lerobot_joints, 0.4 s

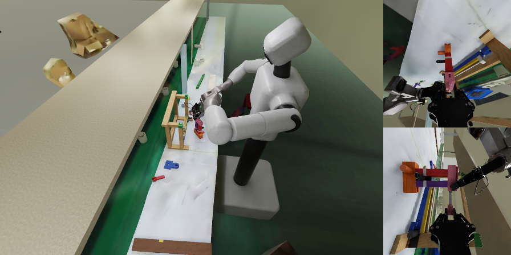R joints 30 60 -72 -92 -46 -14 -35, 441 -104 132, 57 82 0, -1 1 100, 16. L joints -97 27 108 -109 59 -36 -34, 393 -42 142, 32 -38 -87, 77 63 1, 22. Camera 303 798 906, 10 -70 -71, -99 -15 0
{"right_j1.pos": 30.3, "right_j2.pos": 60.2, "right_j3.pos": -71.9, "right_j4.pos": -91.8, "right_j5.pos": -46.3, "right_j6.pos": -13.6, "right_j7.pos": -34.6, "right_grip.pos": 22, "left_j1.pos": -96.8, "left_j2.pos": 27.2, "left_j3.pos": 108.4, "left_j4.pos": -108.6, "left_j5.pos": 59.3, "left_j6.pos": -36.4, "left_j7.pos": -34.2, "left_grip.pos": 31}

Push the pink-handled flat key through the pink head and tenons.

{"right_j1.pos": 29.5, "right_j2.pos": 60.1, "right_j3.pos": -72.2, "right_j4.pos": -93.9, "right_j5.pos": -46.6, "right_j6.pos": -11.4, "right_j7.pos": -33.9, "right_grip.pos": 0, "left_j1.pos": -96.7, "left_j2.pos": 27.1, "left_j3.pos": 108.4, "left_j4.pos": -108.5, "left_j5.pos": 59.2, "left_j6.pos": -36.6, "left_j7.pos": -34.2, "left_grip.pos": 0}
